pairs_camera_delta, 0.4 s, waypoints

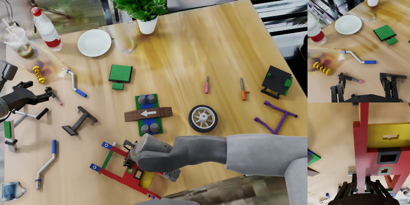R -84 182 813, -34 26 90, -40 83 -39, 16. L -380 -45 797, 37 -39 84, 88 43 -19, 72. Camera 878, 0 -43 -90

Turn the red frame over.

R: position x=-2 y=-21 z=-39 rotation rx=+0.2 ry=-0.3 rz=+0.1 grip=-16
